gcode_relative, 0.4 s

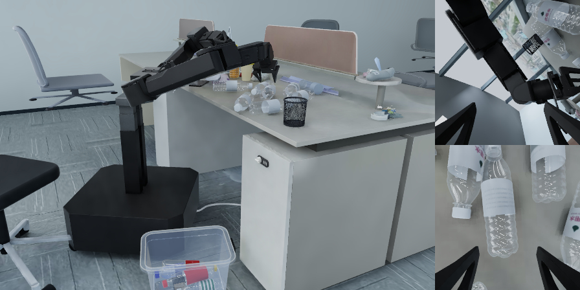R 569 12 849, 18 40 -90, 95 -31 5, 68. L 385 49 994, 38 -91 -16, 58 37 -73, 81. Camera 524 -1827 1184, -10 93 -34, 99 11 0

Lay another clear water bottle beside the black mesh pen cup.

T1 G91 G1 X-1.8 Y11.2 Z-2.4 A-0.2 B0.8 C2.1 S69.0
T2 G91 G1 X0.0 Y0.0 Z0.0 A0.0 B0.0 C0.0 S82.9
